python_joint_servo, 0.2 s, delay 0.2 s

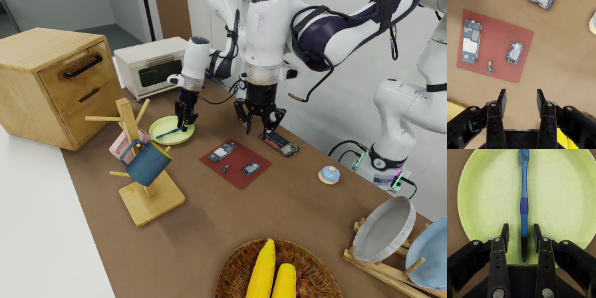R joints 12 7 5 -140 -19 163 35, 542 -199 19, 35 1 -94, 4 -100 0, 36. L joints -4 -4 -23 -116 -3 111 133, 489 180 200, -1 0 -100, -43 90 0, 47. Camera 898 574 638, -44 -60 -67, -80 59 0
right.servo_j([0.209, 0.114, 0.089, -2.437, -0.329, 2.847, 0.603])
right.gripper.move(0.036)
left.servo_j([-0.065, -0.071, -0.397, -2.029, -0.045, 1.938, 2.315])
left.gripper.move(0.047)

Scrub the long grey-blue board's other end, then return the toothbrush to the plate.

right.servo_j([0.200, -0.036, 0.105, -2.429, -0.198, 2.699, 0.479])
left.gripper.move(0.046)
